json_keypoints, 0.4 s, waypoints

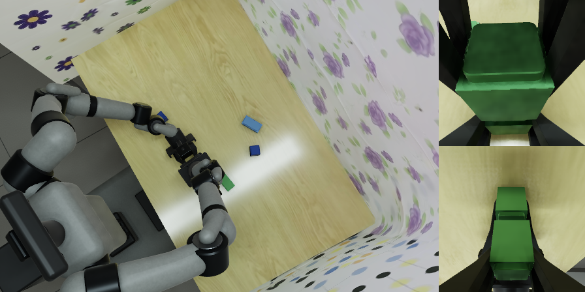R 312 4 82, -2 36 -93, -100 -1 2, 31. L 312 6 18, -1 -89 -46, -100 1 0, 31. Camera 321 -143 1512, 6 10 -99, 82 -57 0
{"right": {"points": [313.9, -39.4, 193.3, 337.3, 4.6, 81.2, 286.4, 4.1, 81.9]}, "left": {"points": [312.9, 112.7, 73.6, 286.4, 6.4, 18.5, 337.3, 5.9, 18.5]}}

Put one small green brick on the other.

{"right": {"points": [313.4, -39.9, 191.3, 331.6, 4.0, 79.4, 292.9, 3.7, 79.6]}, "left": {"points": [312.4, 114.0, 71.5, 292.1, 7.5, 16.4, 331.5, 7.2, 16.5]}}
